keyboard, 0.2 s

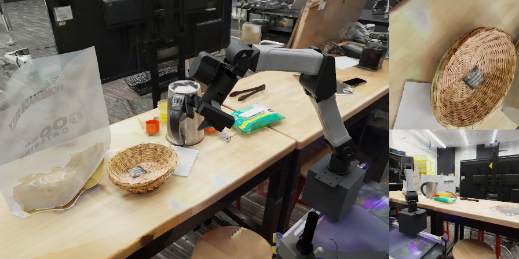R -12 463 797, -50 86 -4, -86 -51 -8, 61. Camera 679, 0 52 85, 100 0 0

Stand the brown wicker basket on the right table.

> x1
